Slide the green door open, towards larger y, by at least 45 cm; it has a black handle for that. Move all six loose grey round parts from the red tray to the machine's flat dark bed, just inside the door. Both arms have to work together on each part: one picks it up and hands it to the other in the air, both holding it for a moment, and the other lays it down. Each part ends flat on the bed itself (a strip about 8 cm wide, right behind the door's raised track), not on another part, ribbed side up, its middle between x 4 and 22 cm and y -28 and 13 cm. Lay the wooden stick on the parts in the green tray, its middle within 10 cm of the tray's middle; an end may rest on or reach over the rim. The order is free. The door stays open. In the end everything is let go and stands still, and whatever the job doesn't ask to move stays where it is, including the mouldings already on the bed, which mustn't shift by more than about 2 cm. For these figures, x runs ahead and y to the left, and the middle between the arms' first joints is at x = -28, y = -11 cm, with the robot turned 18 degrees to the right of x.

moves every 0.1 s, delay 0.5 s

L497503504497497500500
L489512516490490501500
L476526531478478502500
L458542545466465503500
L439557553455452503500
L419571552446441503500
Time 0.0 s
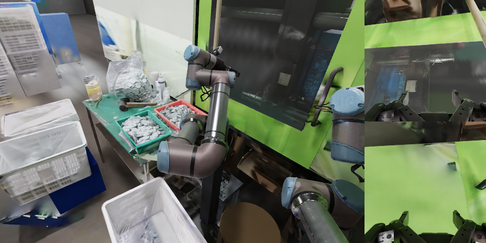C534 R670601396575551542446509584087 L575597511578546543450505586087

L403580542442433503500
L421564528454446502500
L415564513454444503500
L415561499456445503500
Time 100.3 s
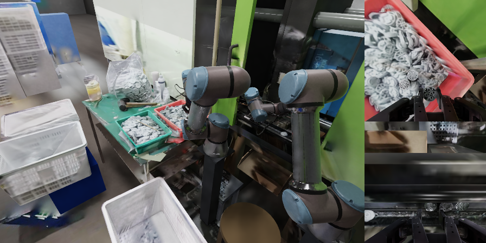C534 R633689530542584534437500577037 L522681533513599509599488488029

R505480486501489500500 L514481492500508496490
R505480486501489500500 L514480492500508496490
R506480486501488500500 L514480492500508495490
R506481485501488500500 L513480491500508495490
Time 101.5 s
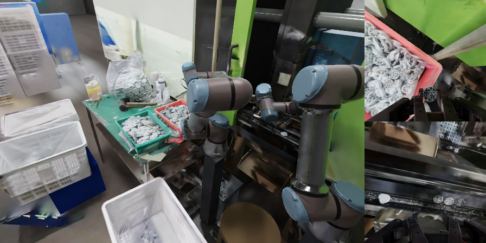C534 R635676520533584543420500561050 L532667526525597503592477467029

hold
hold
hold
hold
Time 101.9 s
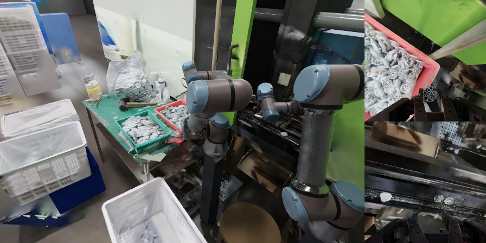C534 R635675519532584543419500559050 L533666526526597502591476466029

hold
L502497498500502499490
L508488491500505497490
L518474482500511494490
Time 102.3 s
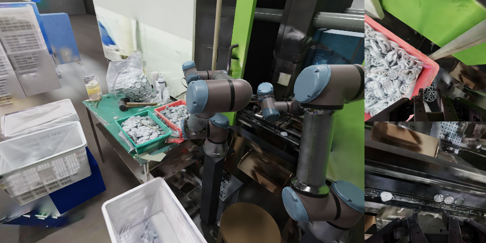C534 R635675519532584543419500559050 L533666526526597502591476466029

L528459469500517490490
L537445457501523486490
L543435445502526484490
L545431436502527482490
L544432433503526482490
L539440437503522484490
L530453448503517487490
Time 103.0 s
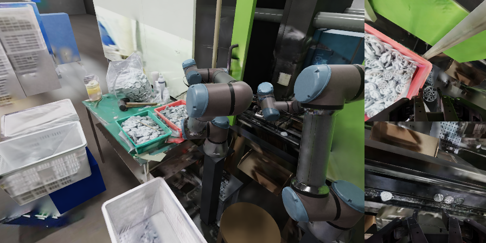C534 R635674519532584544419500559050 L536661523530595500587473459029

L520469464502511492490
L511482478501507495490
L506491488500504498490
L503496494
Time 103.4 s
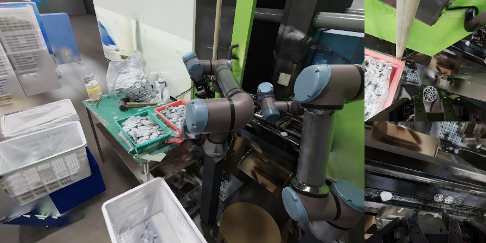C534 R635674519532584544419500559050 L547645509543590494571462441029

L501498497
hold
hold
hold
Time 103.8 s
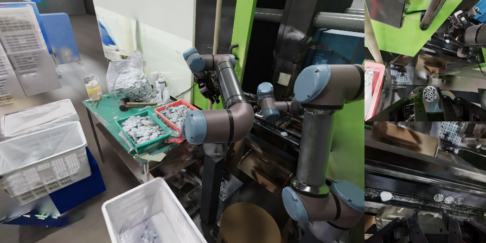C534 R635675519532584544419500559050 L552636499549587491561458433029

hold
hold
R497499499500498500500
R489496500500494500500
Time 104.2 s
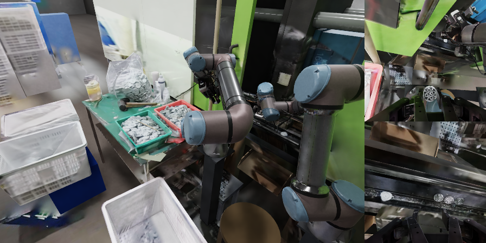C534 R635675519532584544419500559050 L553635498549586490560458432029

R476491499500487500500
R460484499501479499500
R444476498501470499500
R429469495502462498500
R417463491503455497500
R406457486505449496500
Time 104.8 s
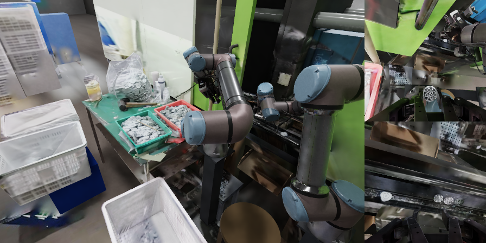C534 R634675519531584544418500558050 L553635498549586490560458432029

R399452480507445494500
R395447474510442493500
R393444468512441492500
R395443462514442492500
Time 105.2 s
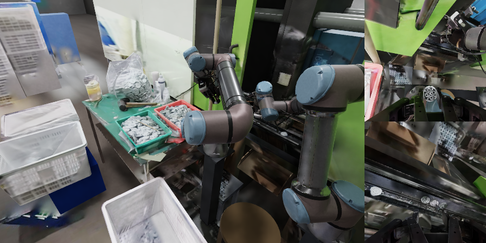C534 R625671519524584549409501542050 L553635498549586490560458432029

R400443458516444491500
R407446456517448492500
R417450455517453492500
R429455458516459493500
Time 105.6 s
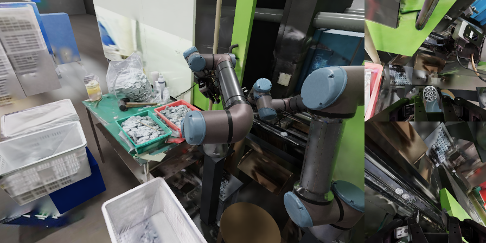C534 R602661515503582558400504501050 L553635498549586490560458432029

R443463463514466494500
R459472472511475496500
R474481481507484498500
R485488489505491499500
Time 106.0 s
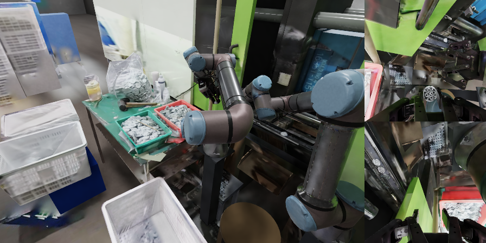C534 R575647505477574563414514451050 L553635498549586490560458432029

R492493494503495500500
R496496497
R498497499
R499498499
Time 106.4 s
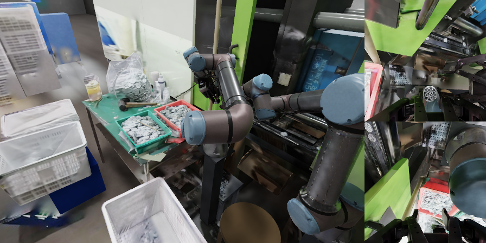C534 R560638497462569562433525430050 L553635498549586490560458432029

hold
hold
hold
hold
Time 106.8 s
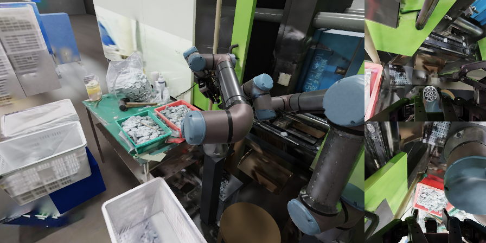C534 R558636495458567561437528427050 L553635498549586490560458432029

hold
hold
R497501504
R493501507
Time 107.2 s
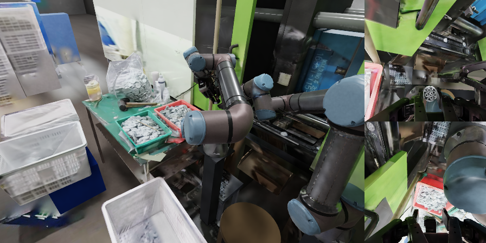C534 R557635494458567562437528427050 L553635498549586490560458432029

R490502510499501500493
R487502511499500500493
R486503512499500500490
R485503512500500499490
R488503509500500499495
R490502508
R491502507
R493501505
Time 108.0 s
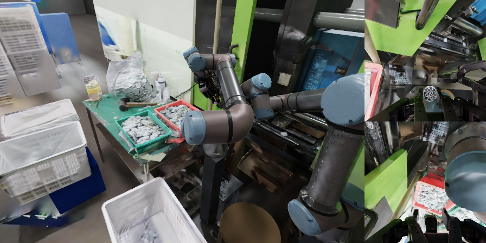C534 R556635496458567562437528427050 L553635498549586490560458432029

R494502504
R496501503
R497502502
R498501502500500500477
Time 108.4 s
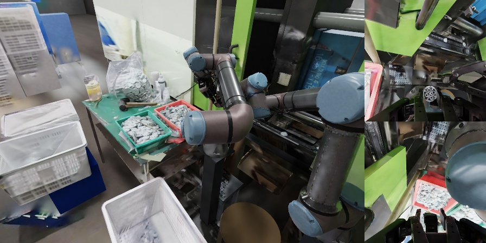C534 R553636498458567562437528427040 L553635498549586490560458432029

R499501501500500500477
R499501501500500500477
hold
R499501500499500500488
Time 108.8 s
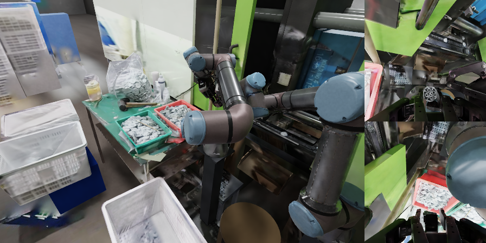C534 R551636500459567562437528427040 L553635498549586490560458432029

R499501500499500500488
R499501500499500500488
hold
hold
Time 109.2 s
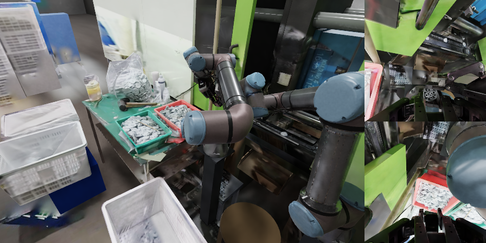C534 R551636500459567562437528428030 L553635498549586490560458432029

hold
L500500499500500499514
L500500499500500499509
L500500499500500499509
L501500500500500500509
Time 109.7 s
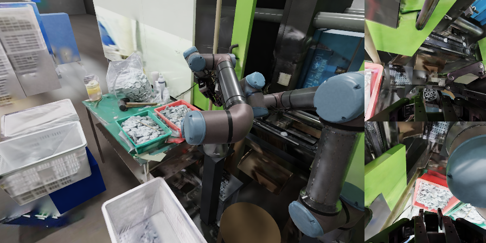C534 R551636500459567562437528427030 L553635498549586490560458432029

L499498500
L497495501
L496493501
L495492501
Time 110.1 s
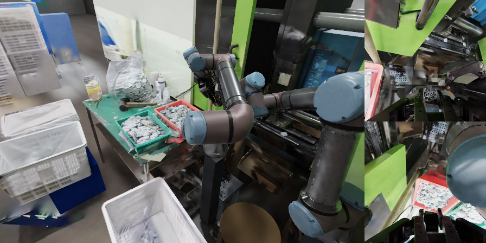C534 R551636500459567562437528427030 L553635498550586490560458432033

L495492502
L494493502
L494494502
L495494502
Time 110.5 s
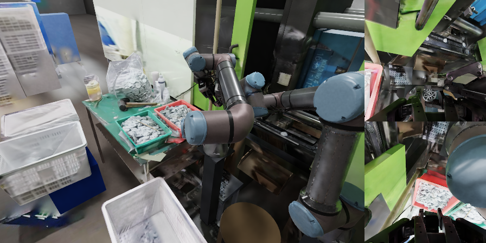C534 R551636500459567561437528427030 L553635498550586490560458432037

L495495502
L496495502
L496496501
R501496499 L494494503
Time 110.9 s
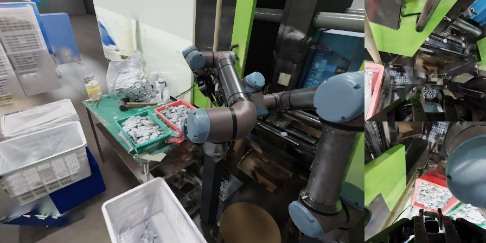C534 R551636500459567561437528427030 L552633498550586490560458432037

R502492497 L491492504
R502492497 L492493504
R502492497 L493495503
R501495498 L496497502
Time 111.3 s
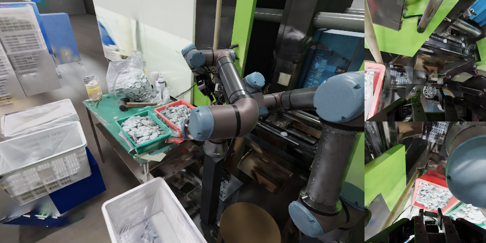C534 R551636500459567561437528427030 L551632499550586490560458432037

R501497499 L497498501
R501498500 L498499501
hold
hold
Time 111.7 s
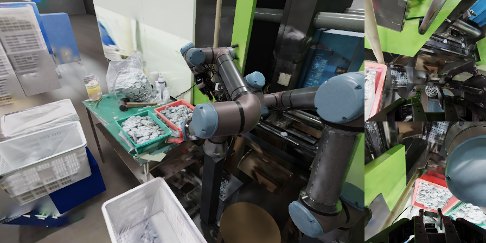C534 R551635499459568561437528427030 L549630500550586490560458432037

hold
hold
hold
hold
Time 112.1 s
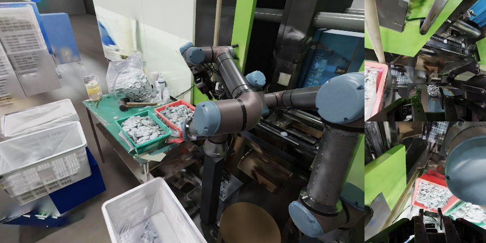C534 R551635499459567561437528427030 L548630500550586490560458432037

hold
R502502501500501501490
R507505504498504501490
R516511510495510502490
R527518516492517503490
R539527522489524504490
R550533527487531505490
R561539530485537506490
R571543531484543507490
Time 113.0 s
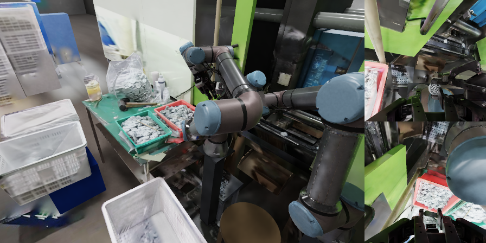C534 R552634500459567562436527428030 L548630500549586490560458432037

R580547531484548508490
R588549529485552508490
R594549526486555508490
R598549522488556507490
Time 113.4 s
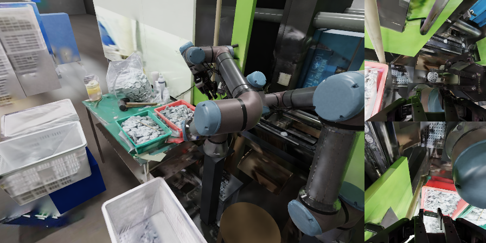C534 R560640504468571562424519438030 L548630500549586490560458432037

R600547517490557506490
R599545513492557505490
R597542508494556504490
R593538504496554503490
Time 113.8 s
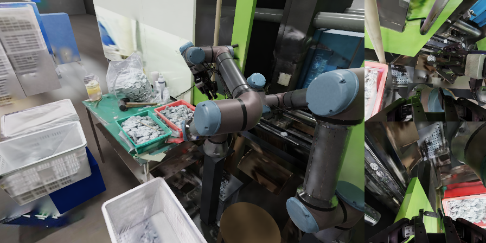C534 R578650512487578561405508470030 L548630500549586490560458432037

R588534501498551502490
R580529498500546501490
R571525496501541500490
R561520495502535499490
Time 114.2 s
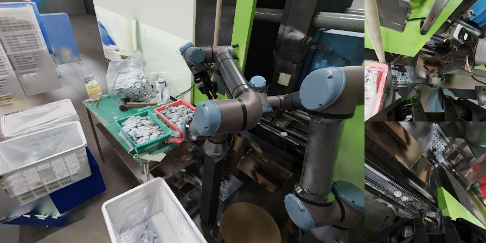C534 R602662516510583554401501516030 L548630500549586490560458432037

R549516495502528498490
R535512496501520498490
R523508497501513499490
R513505499500507499490
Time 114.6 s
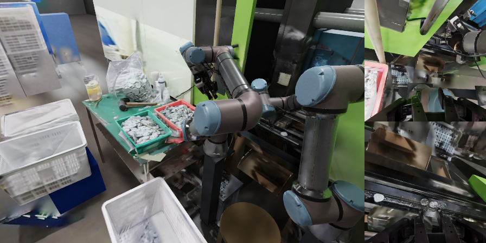C534 R623670517529585543417500556030 L548630500549586490560458432037

R507503500500504500490
R503502500
R502502500
hold
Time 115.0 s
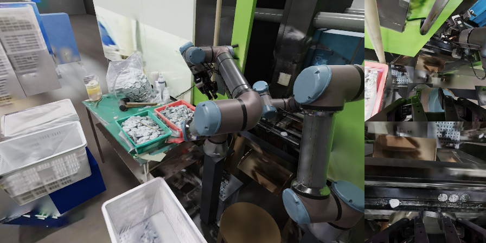C534 R636674516540584536433500575030 L548630500549586490560458432037

hold
hold
hold
hold
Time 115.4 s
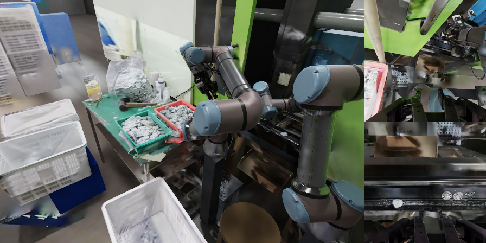C534 R638674515542584534437500577030 L548630500549586490560458432037

hold
hold
L498503502
L493510510500500503500
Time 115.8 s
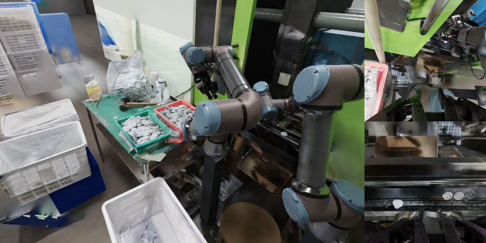C534 R638675515542584534437500578030 L548630500549586490560458432037

L485522521499500506500
L476536534499499511500
L467551546499499515500
L459564556500499519500
L453574563501498522500
L450582566502498524500
L448586567503497526500
L449586564504496527500
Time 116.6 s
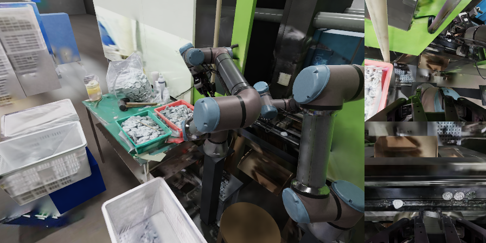C534 R638675515542584534437500578030 L546633503547588490561460432037

L451583559505495526500
L455577552506495525500
L459568543506495523500
L465558535506495520500
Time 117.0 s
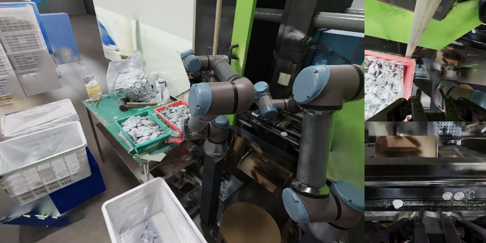C534 R638675515542584534437500578030 L534651519530595491568472433037

L472546526505496516500
L480533518504497512500
L487521511503498508500
L493512506502499504500
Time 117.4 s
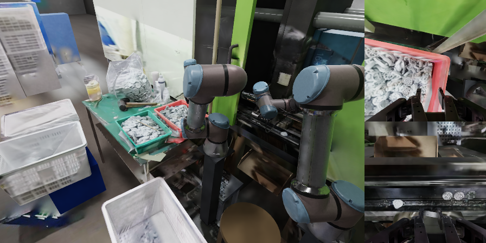C534 R638675515542584534437500578030 L522671534509599495575490435037

L496506503
L498503501
hold
hold
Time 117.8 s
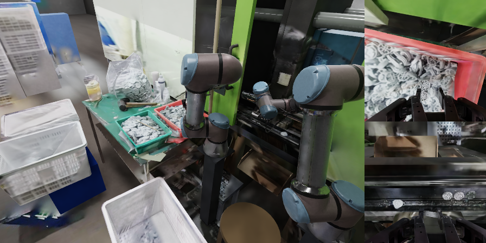C534 R638675515542584534437500578030 L515682541494600500578504437037

hold
hold
hold
R500505503 L499505500500496498500
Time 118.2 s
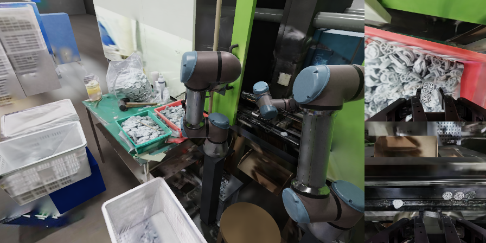C534 R638675515542584534437500578030 L514685542492600501578507438037

R501510505 L498511501501491496500
R501515508 L498516501502489494500
R502520509 L498520501502487494500
R503521510 L498521501502490495500
R503522511 L499521501501493496500
R503523511 L500517500501496498500
R503523511 L500514500
